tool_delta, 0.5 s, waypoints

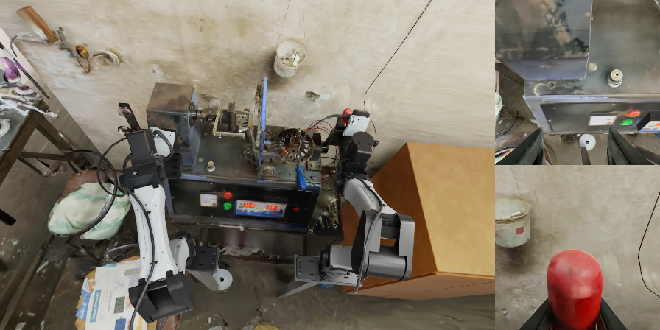R 325 699 555, 9 11 99, 99 4 -10, 27. L -214 720 408, 5 78 63, 100 0 -8, 43. Camera 1266, 2 88 48, 100 -2 0

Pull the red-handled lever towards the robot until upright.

R505499496501501495533 L500500500500500500500
